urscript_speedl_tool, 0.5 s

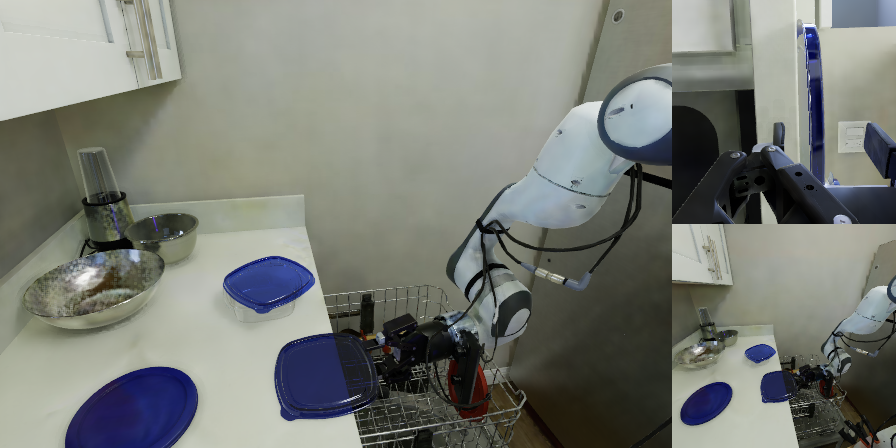R 57 501 498, -93 -1 -36, 0 -100 3, 62. Camera 517, 0 42 91, 100 0 0

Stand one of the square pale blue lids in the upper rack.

speedl(in_tool([0.000, 0.000, 0.001, -0.01, 0.00, -0.02]), a=5)
rq_move(76)
